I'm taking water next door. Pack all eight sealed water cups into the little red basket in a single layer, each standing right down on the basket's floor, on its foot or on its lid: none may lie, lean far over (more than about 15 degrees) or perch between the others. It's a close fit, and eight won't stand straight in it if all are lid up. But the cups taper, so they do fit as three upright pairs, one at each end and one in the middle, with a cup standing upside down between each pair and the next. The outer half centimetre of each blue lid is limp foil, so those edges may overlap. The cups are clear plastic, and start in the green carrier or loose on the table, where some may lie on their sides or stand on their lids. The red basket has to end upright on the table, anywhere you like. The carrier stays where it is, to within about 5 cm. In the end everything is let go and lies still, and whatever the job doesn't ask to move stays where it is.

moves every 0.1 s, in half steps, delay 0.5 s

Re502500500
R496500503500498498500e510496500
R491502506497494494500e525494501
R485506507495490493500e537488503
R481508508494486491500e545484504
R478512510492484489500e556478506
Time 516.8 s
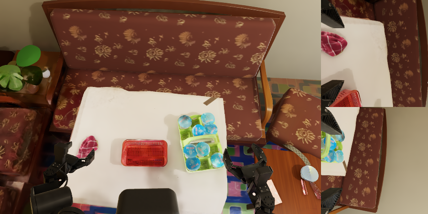C564 R578727323481526595598498520108e566746192 L412763330525559577595499469108e413751210

R474514511492482487500e565474510
R471516509489480484500e572466513
R469522508486478482500e579460518
R467524508486476480500e584452523
R467530506484474479500e585444529
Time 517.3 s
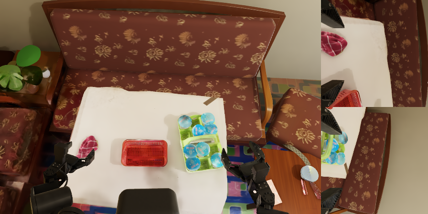C564 R575728325476531592596493528108e573743193 L412763330525559577595499469108e413751210

R466534504481474477500e584436537
R465538500481474475500e583428543
R469540498481472473500e578420548
R472546493478472472500e574412557
R476548490476472470500e566406567
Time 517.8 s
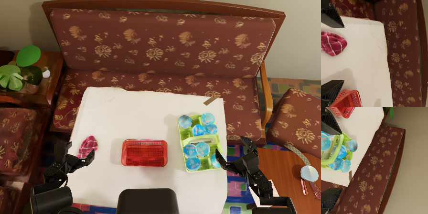C564 R567733327465544582587483546108e592733198 L412763330525559577595499469108e413751210

R479550488476472470500e557402575
R485550485478472468500e545400577
R490552481475474466500e534398583
R496550478475474464500e521396592
R505544483479474463500e509396592
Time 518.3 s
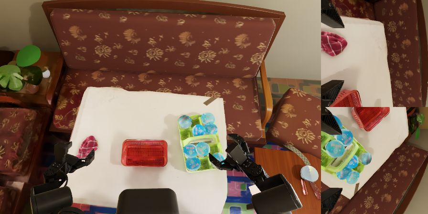C564 R559742327460566563568475569108e611714210 L412763330525559577595499469108e413751210

R509542482479476463500e495398593
R512542479477476464500e482402597
R519536480479478463500e471408593
R523528483481480463500e460412591
R524524487483480463500e450420589
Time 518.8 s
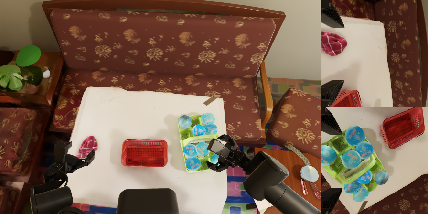C564 R557755323471587539542475587108e620688231 L412763330525559577595499469108e413751210

R526522489485480462500e441428584
R527518491485480464500e435436577
R527514493487482466500e430444572
R528510495488484468500e429452564
R526506497490486469500e428460558
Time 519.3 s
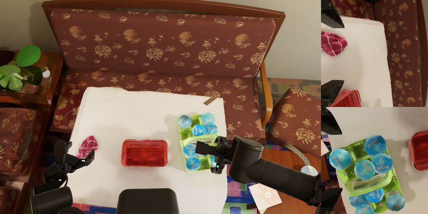C564 R560763318495598518517483597108e614665254 L412763330525559577595499469108e413751210

R522502500492486471500e428466552
R519500503493486473500e431474545
R517500503494488477500e438480538
R514500501494490481500e445484531
R513498502497492484500e451488523
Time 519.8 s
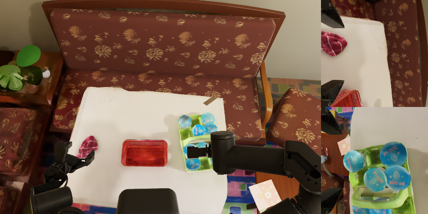C564 R567767316523597508498492600108e598650273 L412763330525559577595499469108e413751210

R509498502497494486500e461492520
R507498503498496490500e470496514
R504500501499498494500e481498510
Re493500503
hold
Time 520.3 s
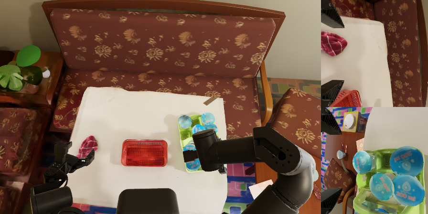C564 R571766317541591507486499599108e583644283 L412763330525559577595499469108e413751210

hold
hold
hold
R496508501500500500491
R494518499500500500491
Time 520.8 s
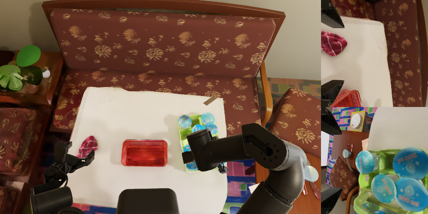C564 R572766317547588507483500599108e577643286 L412763330525559577595499469108e413751210

R490538500500500500482
R492552500498500500482
R493562497498500500482
R497562496498500500484
R497554494498500500490
R497542496498500500495
R497526496
R498514498
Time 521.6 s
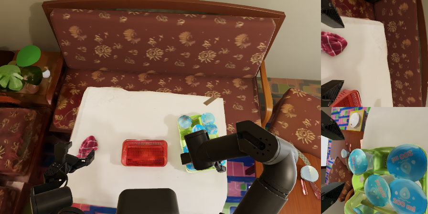C564 R571774318547588508484500599089e576650290 L412763330525559577595499469108e413751210

R498504500500498500491
R498502502500498500491
R498500502500500502482
R498500500500500502482
R500500500500500500482
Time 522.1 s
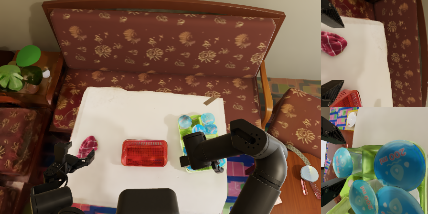C564 R571784317547588507484501599076e574659295 L412763330525559577595499469108e413751210

R500498500502500500482
R498500500500500500482
R498502500500500500482e494496501
R498500498500500500482
R500500500500500500491
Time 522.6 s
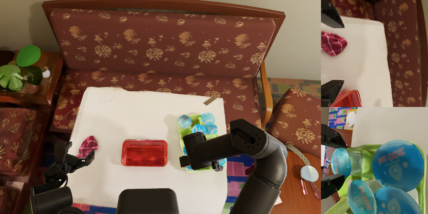C564 R571785317547588507484501599058e574659295 L412763330525559577595499469108e413751210

R500500500500500500491
R500490500500500500491
R500478500
R500448502
R500426502502500502490
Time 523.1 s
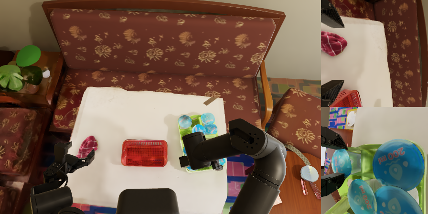C564 R571784318547588507484501599053e574658295 L412763330525559577595499469108e413751210

R492414500504502511490
R485412495503504518490
R475432486505506526490
R468450482506508533490
R467474474503510536490
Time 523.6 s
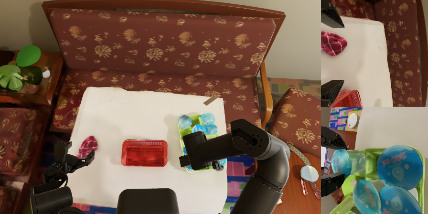C564 R570778316546588506483502599053e575653292 L412763330525559577595499469108e413751210

R467488476503510536490
R466496472503510538490
R466496472503510538490
R464496470503510536490
R464496470503510536490
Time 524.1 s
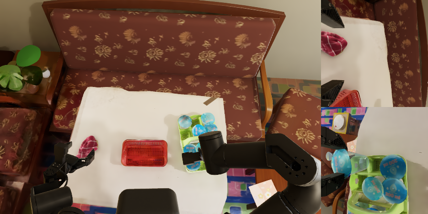C564 R564763311526596505488498599053e589641274 L412763330525559577595499469108e413751210

R464496470501510538490
R462496472501510538490
R460498473503510538490e530548413
R461498475503510538490
R469516475503512536490
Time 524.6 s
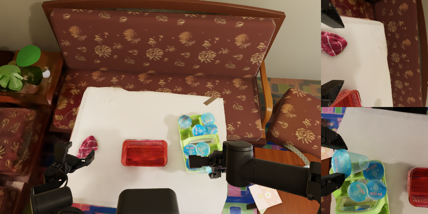C564 R554763304494600506497494600053e608649254 L412763330525559577595499469108e413751210

R477534474500512535490
R476550468498510533490
R478560470498510531490
R485548474498508523490
R483548473496508523490
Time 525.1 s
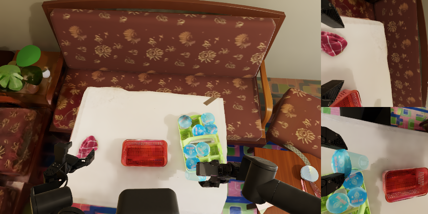C564 R543763296460591509506493600053e618661234 L412763330525559577595499469108e413751210

R478550478499508527490
R481548477496508523490
R486540480497506517490
R487532486499506516490
R487528486499506514490
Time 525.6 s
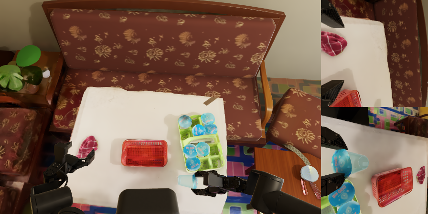C564 R536774290438577513514495599053e619666232 L412763330525559577595499469108e413751210

R492524489500504510490
R493518493500502508490
R495514497499504506490
R495510497499504506490
R495510495499502506490
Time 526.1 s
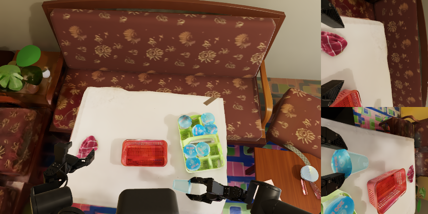C564 R531783285426565516519498598053e621679232 L412763330525559577595499469108e413751210

R495512495501502506490
R495512495501502506490
R498508498
hold
hold
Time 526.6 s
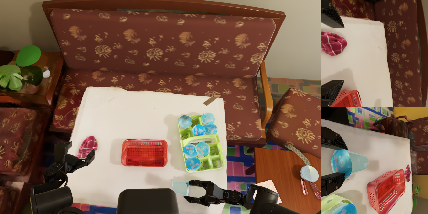C564 R529787283422560517521500598053e621685232 L412763330525559577595499469108e413751210

hold
R500500502500502502490
R500500502501502504490
R500510500
R500520500499500504490
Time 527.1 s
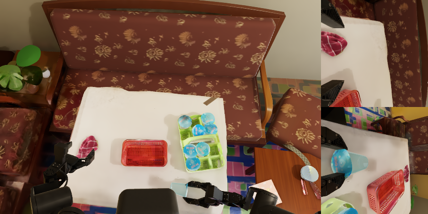C564 R528789282420557518522500598053e621689231 L412763330525559577595499469108e413751210

R498528498
R500534500
R500524500
R500512500
R500504500502500500524
R500502498500500500524
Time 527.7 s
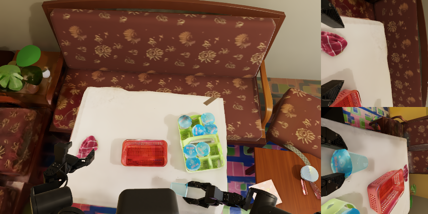C564 R528791283419555518522501598053e621691231 L412763330525559577595499469108e413751210

R500502498500500500518
R500502498500500500507
hold
hold
hold
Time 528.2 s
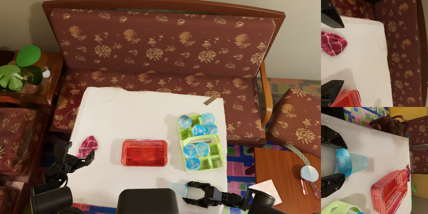C564 R528795283418555518522500598062e620696231 L412763330525559577595499469108e413751210

hold
R502490502
R502478502
R501450514501498494500
R501428528503494485500
R500410553506488477500
R500408567507486470500
R501402579510484468500
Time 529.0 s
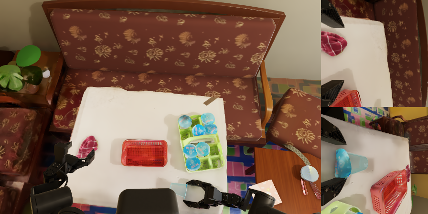C564 R528794282418555518522501598075e620694231 L412763330525559577595499469108e413751210

R499404580512484467500
R497418582512484467500
R495432582512484467500
R492454585513484469500
R488470586511486471500
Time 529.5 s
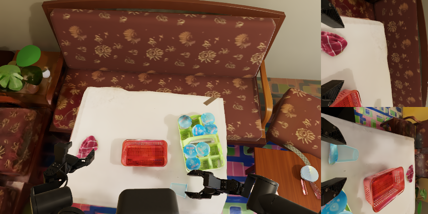C564 R529778292429570512515497599075e621681233 L412763330525559577595499469108e413751210

R483482581509486472500e446606604
R486488578509486470500
R489492573506484468500
R496494574506484466500
R500494577507486464500
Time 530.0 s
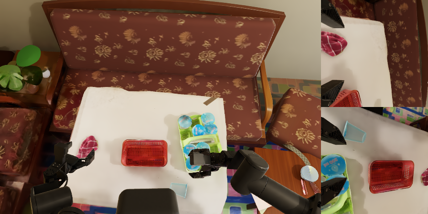C564 R532765310455589509498489599075e618696242 L412763330525559577595499469108e413751210

R500494575507486464500
R500494575506484464500
R502494575506484464500
R504494577506486464500e446444571
R502494575506486464500e444436568
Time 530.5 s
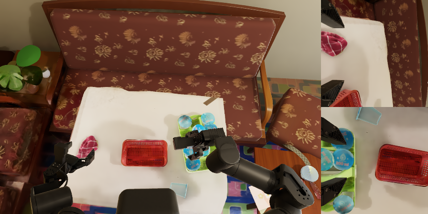C564 R531764329481598509482487597075e605708267 L412763330525559577595499469108e413751210

R507496580509486464500
R505506572508488466500
R504508544502492479500
R502514532501494486500e466470525
R504518532503496485500e466470523
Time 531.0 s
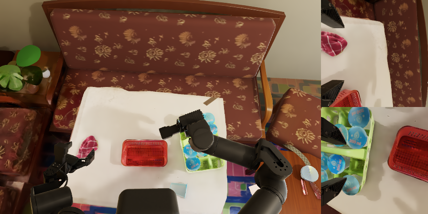C564 R532765347511599513465492593075e592701286 L412763330525559577595499469108e413751210

R504514530503494483500
R502512524502496487500
R502510520502496491500
R501508516503498493500
R502506512501498496500e483480509
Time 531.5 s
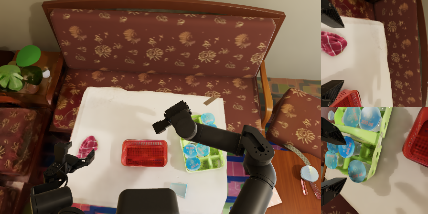C564 R532768360530593518456497589075e580694296 L412763330525559577595499469108e413751210

R502508510501498496500e481476510
R505500515503498493500
R503504514501498494500
R500506512
R499502506
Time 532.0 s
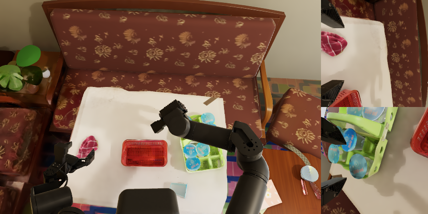C564 R533771365538590521452500588075e573692299 L412763330525559577595499469108e413751210

hold
hold
hold
Le498498500
L498498502501504504500e487496498
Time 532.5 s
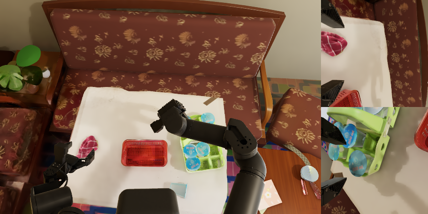C564 R533773368541589522451501587075e570690300 L412763330525559577595499469108e413751210

L495498505502508510500e475490497
L495498505501510514500e462484495
L497498507501514516500e450478495
L502494510503520518500e440470495
L502496510502522520500e430462497
L504496511502524524500e423454502
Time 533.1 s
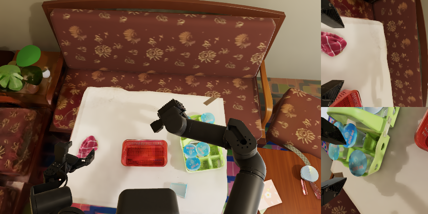C564 R533773368541589522451501587075e570690300 L412763331526559577594502467108e410751210

L512494512502528524500e420446505
L520498510502532524500e417438512
L528498509502534524500e416428518
L538500505502536520500e417420526
L547502503501538518500e421412535
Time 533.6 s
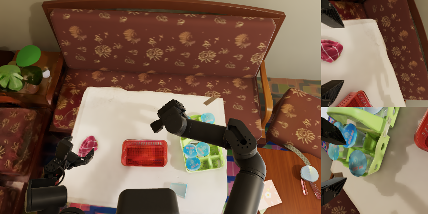C564 R533773368541589522451501587075e570690300 L413761333528561574587517453108e396743210

L553504498501538518500e425406547
L566506492499540514500e434402559
L575510486496542511500e444400572
L580512481496542509500e456400581
L587514474495540505500e470402589
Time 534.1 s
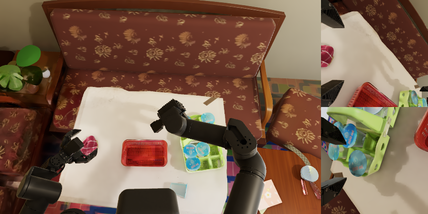C564 R533773368541589522451501587075e570690300 L421759336538565566564534431108e375726215

L593516466492540501500e484404597
L596518458489538498500e497410604
L597520451487536496500e510416610
L600518447487534494500e525426613
L599518445487530494500e538436613
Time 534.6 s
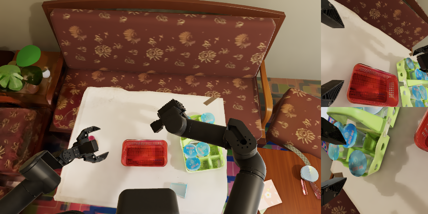C564 R533773368541589522451501587075e570690300 L440760334553569549531538413108e361701233

L598518439484528493500e549446611
L600516436482526491500e561456607
L594514438482522491500e567466599
L592512436484520491500e572476592
L587510435484516491500e577484583
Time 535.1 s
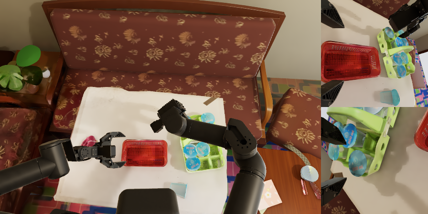C564 R533773368541589522451501587075e570690300 L466763322568570523503530405108e363680259

L584510435482514491500e577492575
L578510439484512491500e578498567
L571508444486510492500e574502557
L561508448487508494500e568504546
L555506455487506494500e562506537
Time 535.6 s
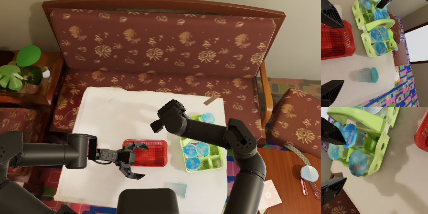C564 R533773368541589522451501587075e570690300 L491765307576565499485516402108e379670285

L546504461489506494500e552508529
L537502469493504495500e541508521
L526502477495502497500e531506514
L515500485e518502509
L505502495e507502503
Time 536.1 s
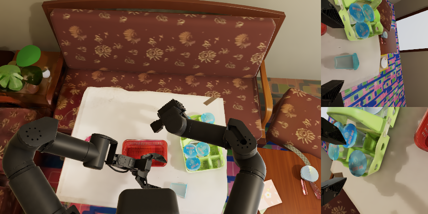C564 R533773368541589522451501587075e570690300 L509766292580558484477505403108e397669299

hold
hold
hold
hold
L504512497498498500491
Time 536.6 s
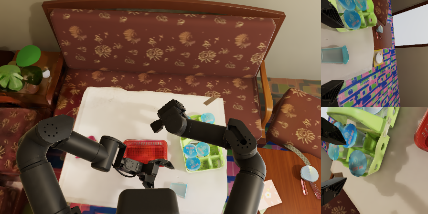C564 R533773368541589522451501587075e570690300 L516767286581554479474501403108e406671304

L505522495498494500491
L505546495498494500482
L503564493500496500482
R498508500e491490504 L499574494500498500482
R496516501e487494505 L499576494498500500482
R499506504 L498548498498500502482
R499522504 L498548498498500502483
R496542503502500498500 L500560500500500500489
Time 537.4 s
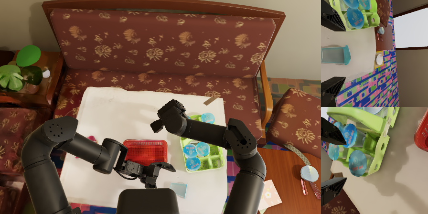C564 R533773368541589522451501587075e570690300 L517773286582554482478501402095e407676305

R498550498 L499564496498500500494
R500544498 L499556496
R502526500 L500536498
R500516500 L500520498
R498506502500500500491 L500506498500500500491
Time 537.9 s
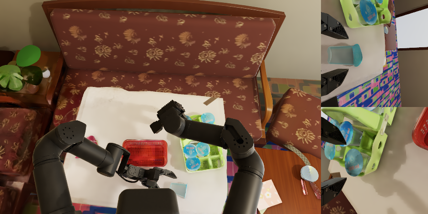C564 R532777368541588523451500587075e568690301 L517788286582554482478501402068e411688307

R500502502500500500491 L500502498500500500491
R500500502500500500482 L500500500500500500482
R498500502500500500482 L500500498500500500482
R498500500502500500482 L500500498500500500482
R498500500502498502482 L500500500500500500482
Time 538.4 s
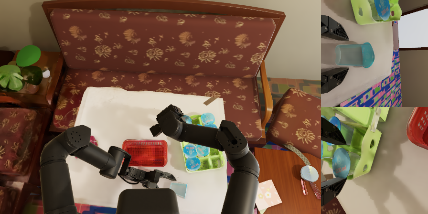C564 R532785368542588522451501587074e565695301 L517798285582555482478500402064e413697306

R498502500500498502482 L500500500500500500482
R498502500500500500482 L500500500500500500482
R498502500500500500491 L500500500500500500491
R498502500500500500491 L500500500500500500491
R500502500500500500491 L500490500500500500491
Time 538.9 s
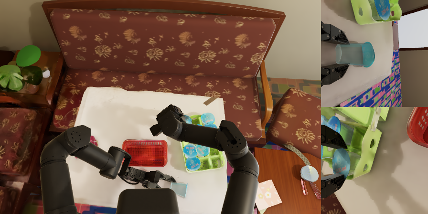C564 R532785368542588522451501587056e565695301 L517798285582555482478500402044e413697306

L498478500
L497450507507504503490
L494432513511506506490
L499442514509506504490
R498492500 L495444519512508508490
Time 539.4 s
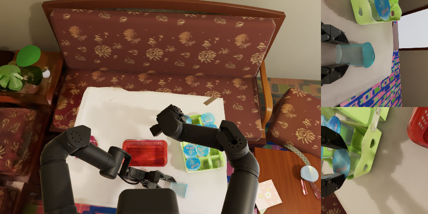C564 R532785368542588523451501587054e565695301 L517797285582555482478500402043e413696306

R498482500 L490436522519512513490
R500478500 L494434522518512511490
R502448502 L494424523521514512490
R502422500501502504490 L489414529526518518490
R499402484501506514490 L490412534530520519490
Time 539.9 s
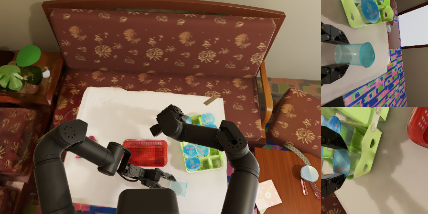C564 R532785368542588523451501587054e566694301 L516787286578559481474503403043e412683307

R498400466500508520490 L490424534530520519490e509400460
R498418456499510527490 L489452529528518517490e509434470
R497436452499512529490 L495470527525516514490
R500456457499512525490 L493486520519514513490
R497472450499512527490 L492490522521514514490
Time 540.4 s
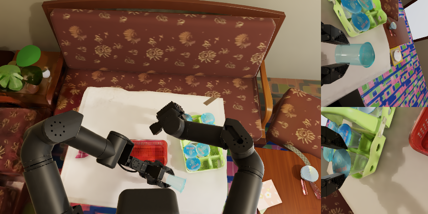C564 R532774365540589521452501588054e570689300 L512771291566573483461515409043e415659304

R498486437498514533490e567506455 L489494527524518518490e521476490
R500494455498508523490e545502467 L495494517516512511490e504494497
R500492459498508521490 L497494519516510509490
R497496442498514531490 L490496522521516514490
R502498457498510523490 L495494517516512511490
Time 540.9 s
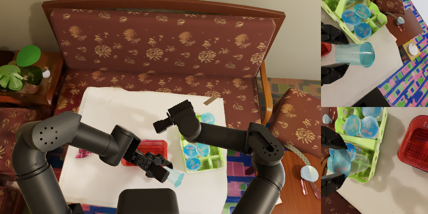C564 R531759353521597515461494592054e585684293 L508763297552585491445525420043e419643298

R502498455498510521490 L495494517516512511490e506498499
R495496442498514531490 L488496523523516516490e510498500
R500498455496510521490 L498494513514512510490
R502496457496510521490 L496496513514512512490
R499496441498512531490 L491496526523516516490e522496498
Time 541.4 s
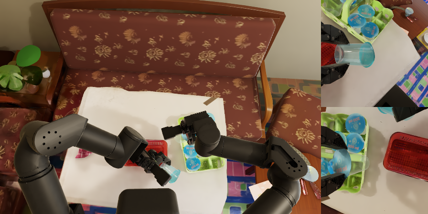C564 R531758339499599511472489595054e598687283 L505763303539592500433529432043e425639296

R504498458498510521490 L493494520518512511490e503508506
R506498456498510521490 L496496511514512512490
R499496441498514531490 L490498520521516516490
R508498456498510521490 L495496517516512511490e509508506
R508502458497510519490 L493494518516512511490e502514512
